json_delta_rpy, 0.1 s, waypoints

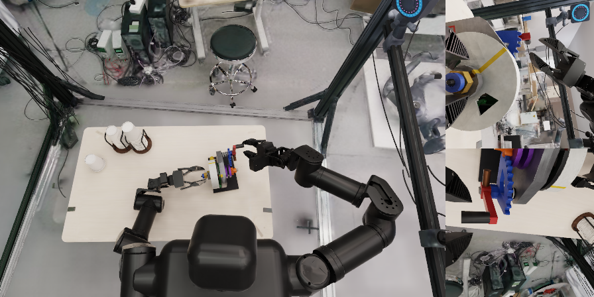R 496 -104 199, 46 60 -66, 75 13 65, 36. L 403 90 87, 18 -98 2, -97 -18 -15, 42. Camera 48 -5 1288, 38 0 -93, 0 -100 -1

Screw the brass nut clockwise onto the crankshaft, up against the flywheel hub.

{"right": {"position": {"x": -0.2, "y": -0.1, "z": -0.1}, "rotation": {"roll": -0.1, "pitch": -0.1, "yaw": 0.2}, "grip": 0.39}, "left": {"position": {"x": -4.5, "y": -1.0, "z": -0.2}, "rotation": {"roll": -2.1, "pitch": 13.6, "yaw": -0.7}, "grip": 0.45}}
